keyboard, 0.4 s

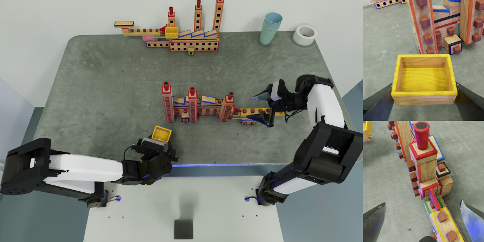R 248 662 414, -75 61 24, 35 6 93, 83. L -91 738 325, 16 42 89, 95 17 -25, 63. Camera 823, -1 88 48, 100 1 0

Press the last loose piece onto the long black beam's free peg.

R> a10 r4 s7 k6 e9 j2 L> d45 r14 s21 i3 e8 j5 x42
